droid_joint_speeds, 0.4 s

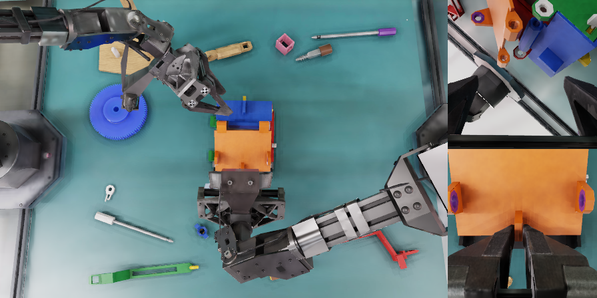R joints 24 43 -12 -42 87 126, -38 -9 53, 76 -2 -65, -2 -100 1, 6. L joints 28 10 31 -67 43 -127, 88 27 124, -40 -66 -64, 75 17 -64, 70. Camera -156 -7 792, 22 4 -97, 0 -100 -5

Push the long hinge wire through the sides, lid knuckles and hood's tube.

[-0.01, 0.01, 0.02, -0.01, -0.03, 0.01, 1.00, 0.00, -0.01, 0.00, 0.00, 0.00, -0.01, 0.05]
